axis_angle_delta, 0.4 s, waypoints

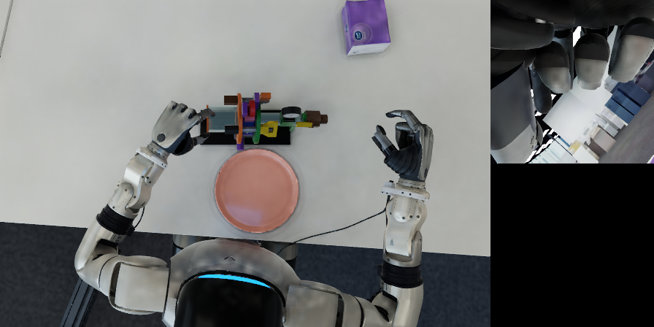R 314 -228 256, 58 75 -31, -80 45 -39, 19, tips -11 -82 123, -12 -113 123, -1 -82 78, 13 -84 74, 29 -88 66. L 294 88 134, 23 -77 -60, 84 -15 53, 36, tips 19 65 135, 18 114 133, 20 80 83, 32 82 74, 44 86 63. Camera 132 -11 899, 12 2 -99, 13 -99 0

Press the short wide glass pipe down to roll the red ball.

right position: -0.7 -2.9 0.9; rotation: -0.05 -0.54 -0.84 10.4; gripper: 2.3; thumb: 0.0 0.0 0.0; index: 0.0 0.0 0.0; ring: 0.0 0.0 0.0
left position: 0.0 -0.1 -0.1; rotation: 0.34 0.40 -0.85 0.3; gripper: 4.0; middle: 0.0 0.0 0.0
